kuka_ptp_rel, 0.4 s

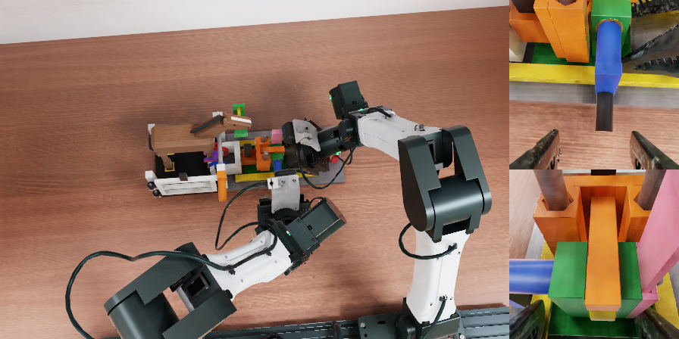R joints 9 127 75 -27 -55 -74, 378 -43 35, -4 82 -57, 100 2 -4, 56. L joints -60 105 52 -11 -39 -52, 281 -17 59, 71 3 -71, 4 -100 -1, 41. Camera 49 61 910, 33 -4 -94, -8 -100 1

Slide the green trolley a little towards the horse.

R: PTP_REL {A1 -2.00, A2 -0.79, A3 0.85, A4 -3.87, A5 -0.63, A6 -3.20}
R: GRIP(56.4)
L: GRIP(40.8)
